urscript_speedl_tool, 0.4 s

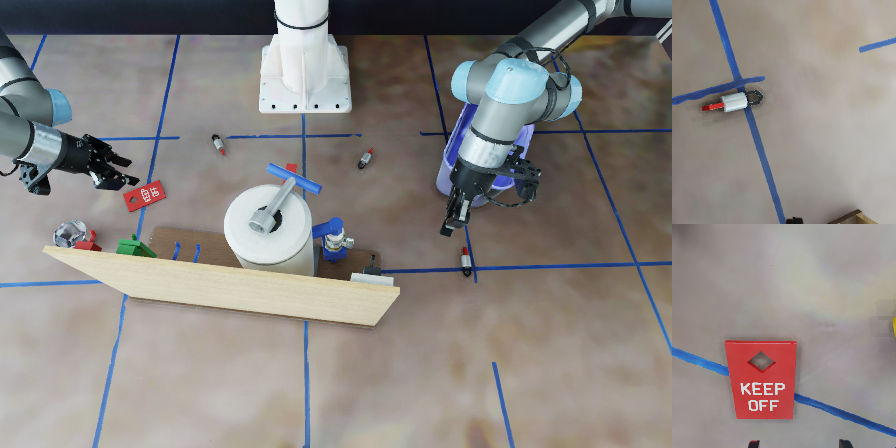R -460 749 474, 43 87 25, -50 0 87, 56. L 249 666 300, -12 91 -41, -25 -43 -87, 0. Camera 817, 3 91 42, 100 -4 0

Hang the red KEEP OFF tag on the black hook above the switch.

speedl(in_tool([0.016, -0.026, -0.016, 0.00, 0.00, 0.00]), a=5) # right
rq_move(41) # right
speedl(in_tool([0.000, 0.000, 0.000, 0.00, 0.00, 0.00]), a=5) # left
rq_move(255) # left
